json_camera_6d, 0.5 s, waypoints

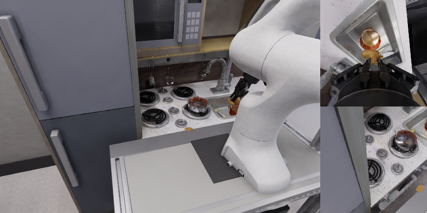R 360 -48 915, -41 70 58, -26 52 -81, 21. Camera 588, 0 -82 -57
{"arm": {"position": [0.360, -0.048, 0.915], "rotation": [0.877, 0.479, 0.034, -0.255, 0.524, -0.812], "gripper": 0.021}}

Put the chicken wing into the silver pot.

{"arm": {"position": [0.190, -0.076, 0.825], "rotation": [0.925, 0.357, 0.131, -0.091, 0.542, -0.835], "gripper": 0.000}}
